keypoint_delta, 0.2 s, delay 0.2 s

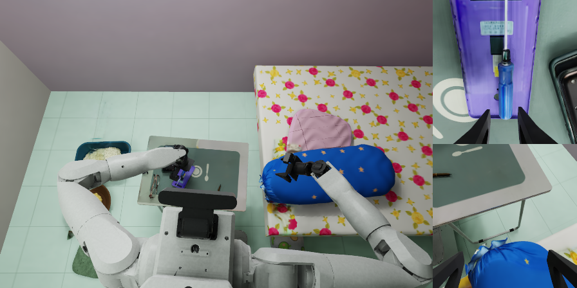R 329 1180 393, -65 70 30, 41 0 91, 80. L -157 1315 435, 1 100 0, -90 1 43, 26. Camera 1362, 1 92 40, 100 -1 0

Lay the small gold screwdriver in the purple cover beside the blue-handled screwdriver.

R500500500502500504498500496 L498498500496499503504499499
